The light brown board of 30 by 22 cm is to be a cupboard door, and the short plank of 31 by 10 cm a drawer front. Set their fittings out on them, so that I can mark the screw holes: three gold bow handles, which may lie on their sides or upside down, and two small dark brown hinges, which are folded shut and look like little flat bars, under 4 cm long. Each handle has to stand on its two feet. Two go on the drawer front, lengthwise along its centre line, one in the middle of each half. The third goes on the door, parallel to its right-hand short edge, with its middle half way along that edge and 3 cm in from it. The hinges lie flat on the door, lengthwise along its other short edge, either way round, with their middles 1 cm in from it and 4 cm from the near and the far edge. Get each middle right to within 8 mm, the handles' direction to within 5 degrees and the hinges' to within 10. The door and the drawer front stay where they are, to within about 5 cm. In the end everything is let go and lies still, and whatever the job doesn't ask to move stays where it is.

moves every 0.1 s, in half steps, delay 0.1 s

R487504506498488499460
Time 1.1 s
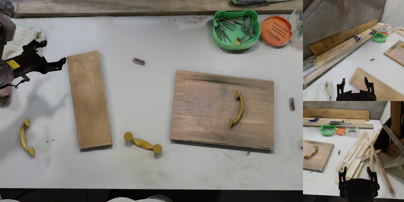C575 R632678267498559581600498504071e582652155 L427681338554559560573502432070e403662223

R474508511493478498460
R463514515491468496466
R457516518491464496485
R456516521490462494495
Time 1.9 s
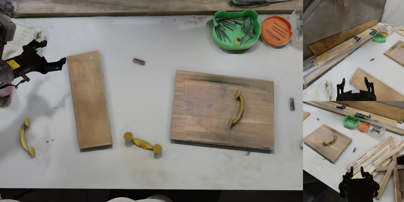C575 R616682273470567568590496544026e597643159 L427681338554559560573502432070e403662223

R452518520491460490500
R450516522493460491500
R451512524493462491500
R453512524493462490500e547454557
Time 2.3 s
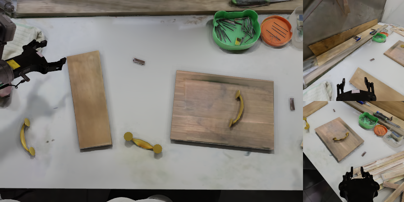C575 R604686278455573552571495570026e609633168 L427681338554559560573502432070e403662223

R455510523495462489500e538466562
R458510522497462488500
R456508527499462490500
R453506532500462492500
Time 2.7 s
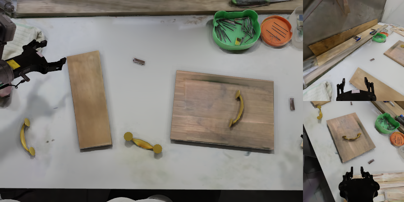C575 R594690281449579534549494587026e615630180 L427681338554559560573502432070e403662223

R452506530502462491500e505514569
R454504529502462491500e506504567
R459506524501462487500
R458506526503462489500
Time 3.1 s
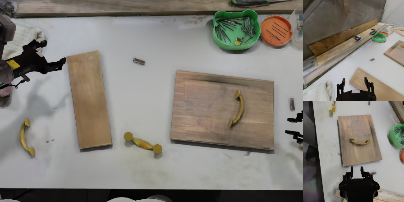C575 R585693285447583519522492597026e615633193 L427681338554559560573502432070e403662223

R459508524502462491500
R465510522501462489500e509464570
R465506522503462489500
R469506521505462488500
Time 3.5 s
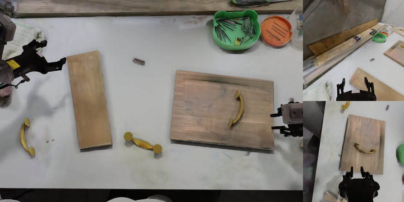C575 R577695289449586505494491599026e616630206 L427681338554559560573502432070e403662223

R468508519505460488500
R471508516506460490500
R473506516506462490500
R477508515506462490500
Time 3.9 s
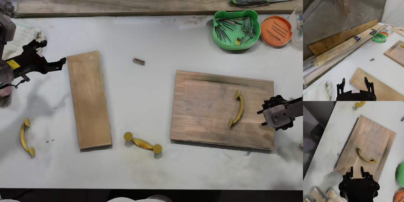C575 R570697292455589495466488593026e615626218 L427681338554559560573502432070e403662223

R477508515507462490500
R481508514507462490500
R480506512508462492500e485478544
R484506511509462493500
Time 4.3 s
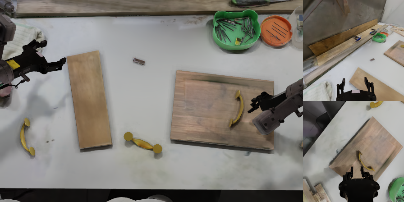C575 R565699294463592488441487580026e612623227 L427681338554559560573502432070e403662223

R486506510509464493500
R491504507505478495500
R493502506505478496500e494472524
R495504505507474496500e495466526
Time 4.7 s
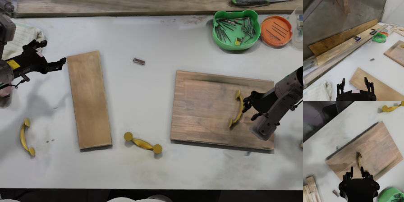C575 R563701295469594486425485564026e610621233 L427681338554559560573502432070e403662223

R497502505505478495500
R495502505507474496500
R493504506509468495500
R493502504506478498500e493472521
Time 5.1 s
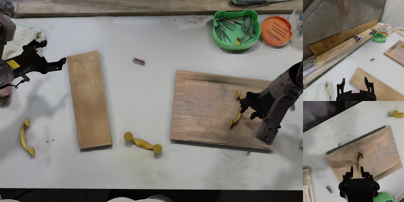C575 R562702296475596485414485548026e609617237 L427681338554559560573502432070e403662223

R493502504506474498500e493466521
R503500503509466495500
R499500504506478498500
hold
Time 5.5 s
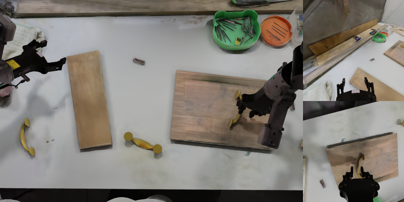C575 R561702297479597485406484530026e607614240 L427681338554559560573502432070e403662223

hold
hold
hold
R496510509
R495520520
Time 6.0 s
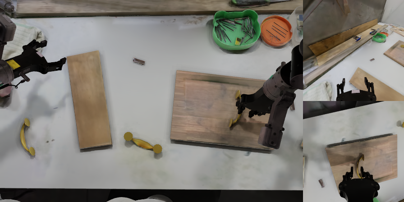C575 R561702297479597485405484528026e607614240 L427681338554559560573502432070e403662223

R493528512
R495530504e489498513
R495524497e494490510
R502516499
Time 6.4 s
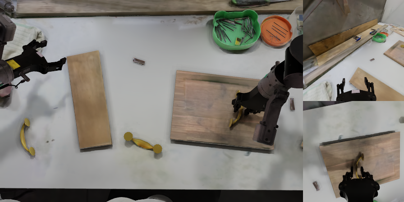C575 R559707299478596485405483528026e604615243 L427681338554559560573502432070e403662223

R502512501501500498483
R500512500500502500483
R498508499500502500481
R499504498500500500490
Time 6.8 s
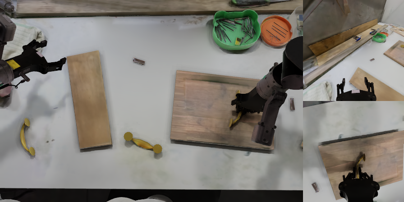C575 R559710299479597486405484528009e604615244 L427681338554559560573502432070e403662223

R499502498500500500493
R499502498500500500493
R499502498500500500493
R499494498
R499484498
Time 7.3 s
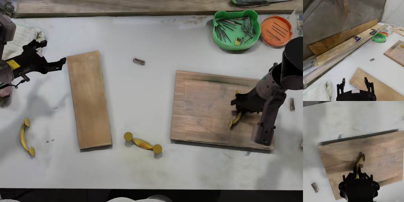C575 R559710299479597486405484528007e604615244 L427681338554559560573502432070e403662223

R502462501e504468501
R503446503e506456500
R505462505
R505486505
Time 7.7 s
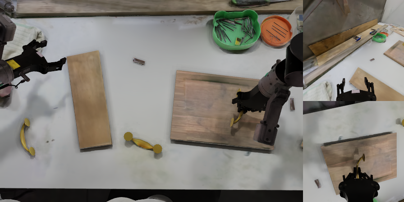C575 R559703299479597485405484528007e605610244 L427681338554559560573502432070e403662223

R504500499
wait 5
R504498501499510496493
R506496500496522493493
R508494500495530491493
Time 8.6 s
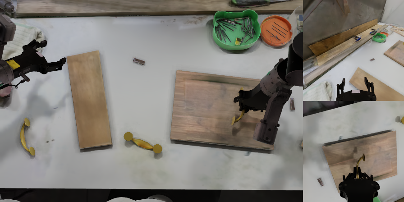C575 R560702299480597486407486533007e605609243 L427681338554559560573502432070e403662223

R510494499495534489493
R512494499494534487493e496470507
R512496499492534488493e493466510
R513494501492532488493
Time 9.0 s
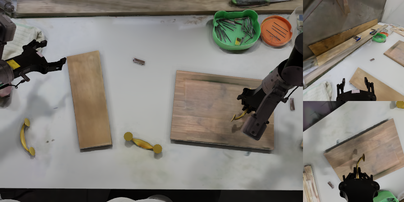C575 R562701299484598486418495557007e605606243 L427681338554559560573502432070e403662223

R511494501493534490493
R511496501491534490493
R511496501491534490493e485476514
R509496502491534490493e484472517
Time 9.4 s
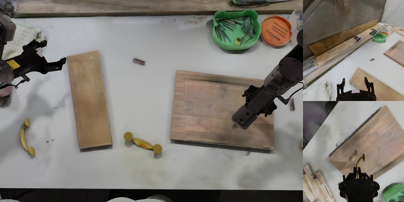C575 R564700299488598483435505576007e604603245 L427681338554559560573502432070e403662223

R513494503491534490493
R513496501490534493493
R511498501488534493493
R508500500486536496493e482486517
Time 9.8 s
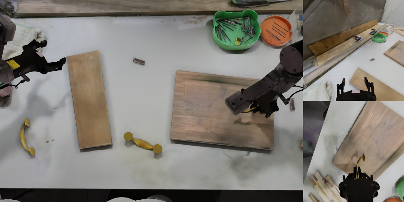C575 R567699299489597479457515589007e602600247 L427681338554559560573502432070e403662223

R506500500486536496493e482482517
R516498504490534493493
R511498501488534495493
R508500500487534497493
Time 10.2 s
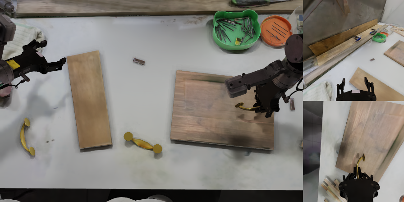C575 R569699298486595473482524595007e600598250 L427681338554559560573502432070e403662223

R506502500487534499493e487498512
R504502501485536500493e487496512
R513500503487534497493
R509500502488534501493
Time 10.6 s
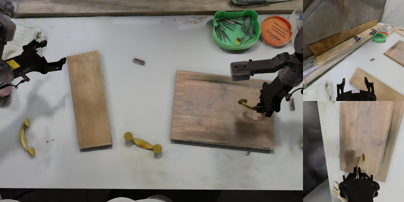C575 R570699298479592468507534594007e598599251 L427681338554559560573502432070e403662223

R506504498486536502493
R506504498487536504493
R504502499487536506493
R506502500487536506493
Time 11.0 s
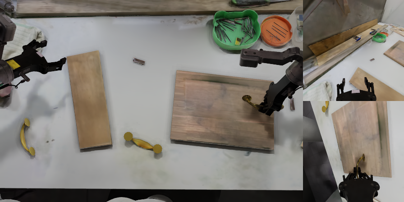C575 R571699298468589466530543585007e598602251 L427681338554559560573502432070e403662223

R506504500489536505494e503508497
R508506498489536505493
R508504498487536506493
R506504500488536508493
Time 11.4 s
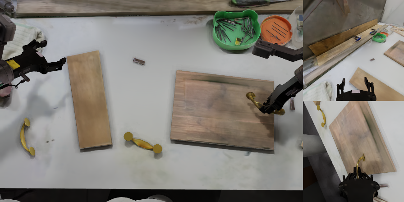C575 R572699298456584469549552570007e600604250 L427681338554559560573502432070e403662223

R502504501490536509493
R504506499491536511493
R504504499491536511493
R504504499493536510493
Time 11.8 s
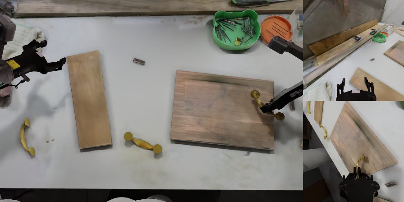C575 R573699298443579476561560552007e603607246 L427681338554559560573502432070e403662223

R502504499493536510494
R502504499493536512494
R500504500493536512493
R501504498494536514493
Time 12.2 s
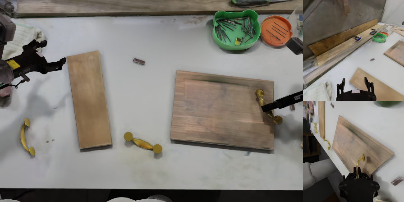C575 R573700299433573489567567531007e608610240 L427681338554559560573502432070e403662223

R499504498496536514494
R501504498497536513493
R499502496498534515493
R499502498498536515493
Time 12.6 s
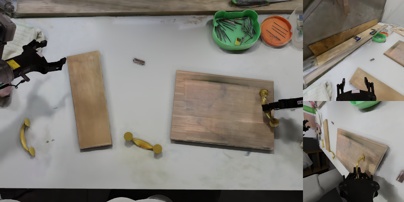C575 R573700300426567504567573514007e613612231 L427681338554559560573502432070e403662223

R499504498498536515493
R499504496498536515494
R499504496500536515494
R499502496500520508493
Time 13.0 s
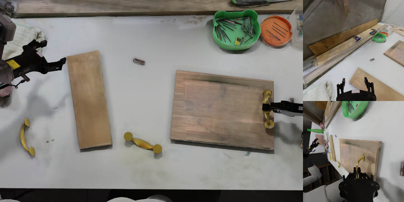C575 R573700300423558526559581494007e617615220 L427681338554559560573502432070e403662223

R500502494
hold
hold
hold
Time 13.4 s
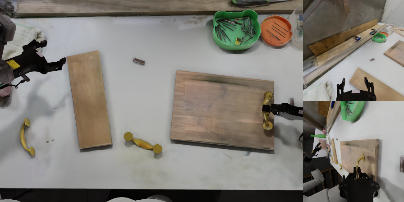C575 R574700299423556530556582491007e618616216 L427681338554559560573502432070e403662223

R499508498
R499516496498502501494
R499516496
R498512499
R498508501500500500540
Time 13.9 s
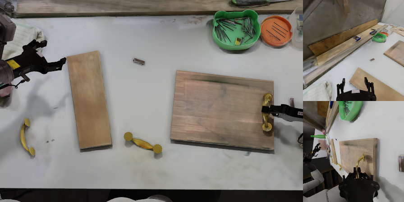C575 R574702299423556530556582490007e618617216 L427681338554559560573502432070e403662223

R498504501500500500540
R498502501500500500536
R498502501500500500516
R498502501500500500505
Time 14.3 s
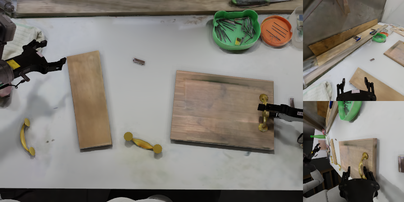C575 R574703299423556530556582490047e618617216 L427681338554559560573502432070e403662223

hold
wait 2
R506500498
R513498496
R526494495
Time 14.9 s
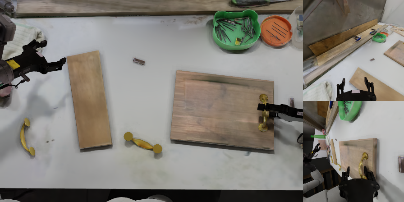C575 R574703299423556530556582490050e618617216 L427681338554559560573502432070e403662223

R536490494
R531482498499500488500
R516476500496500478500
R505464503497500476500
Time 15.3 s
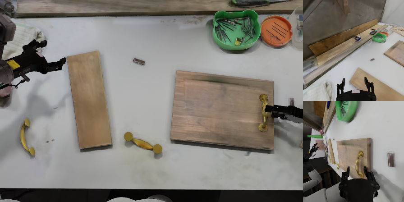C575 R579702298427561529561579488050e619615215 L427681338554559560573502432070e403662223

R505462503497500476500
R506462500497500476500
R507464502499500475500
R503474503501498487500
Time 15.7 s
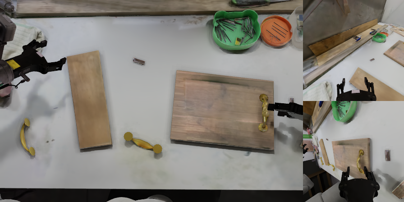C575 R580696297439575527574565485050e621609210 L427681338554559560573502432070e403662223

R499484502
R502496501
R504498501
hold
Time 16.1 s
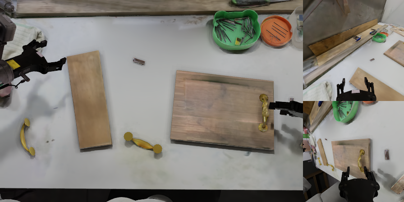C575 R580694298441576527576563486050e621608209 L427681338554559560573502432070e403662223

hold
hold
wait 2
R509508504501500489476
R521516509502502479476
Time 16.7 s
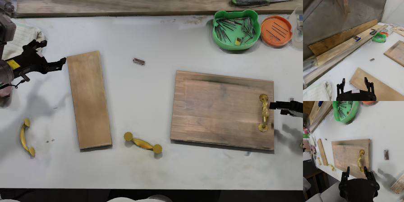C575 R581694298443577527577562486046e621607209 L427681338554559560573502432070e403662223

R527522513506500471484
R533528514508498469500
R537530513507498467500
R535530515507498467500
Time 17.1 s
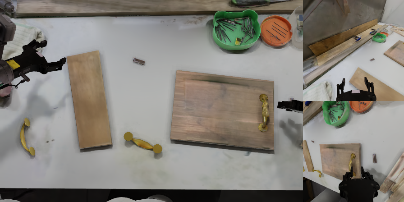C575 R588699301461587531589544488027e621607210 L427681338554559560573502432070e403662223

R532530516510496468500
R529530513508496471500
R514522504505496482500
R509520502504496484500
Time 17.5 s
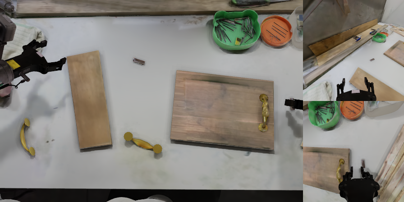C575 R596704304480591536597524492027e621607211 L427681338554559560573502432070e403662223

R514520504505496482500
R509520504506496484500e498516501
R504516501503498489500e499516498
R502516499504498491500
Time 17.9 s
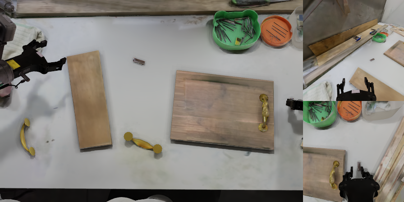C575 R599707305490591539599513495027e621608211 L427681338554559560573502432070e403662223

R504514501503498489500
R502512499504498491500
R500512500504496491500
R501514498504498491500
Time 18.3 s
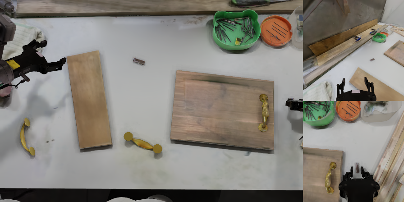C575 R601709306497591542600505497027e620610211 L427681338554559560573502432070e403662223

R501514498504498491500
R497510497500498494500
R495506497
R495504497
